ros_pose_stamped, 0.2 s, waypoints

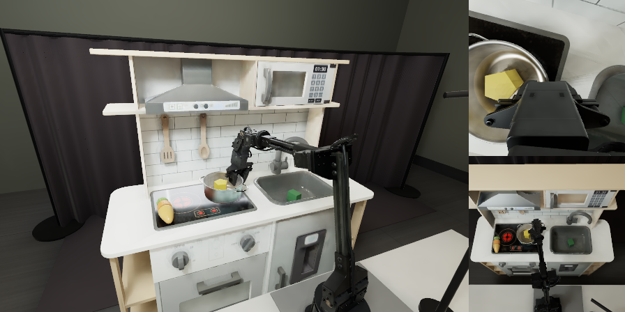R 395 40 100, 21 5 -98, 20 -98 -1, 25. Camera -194 329 443, 84 -39 -37, -41 -91 3
pose: {position: {x: 0.3946, y: 0.0405, z: 0.0999}, orientation: {x: -0.989, y: -0.099, z: -0.105, w: 0.014}}
gripper: {position: 0.0249}

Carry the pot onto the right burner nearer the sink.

pose: {position: {x: 0.3924, y: 0.0403, z: 0.1124}, orientation: {x: -0.989, y: -0.100, z: -0.105, w: 0.013}}
gripper: {position: 0.0263}
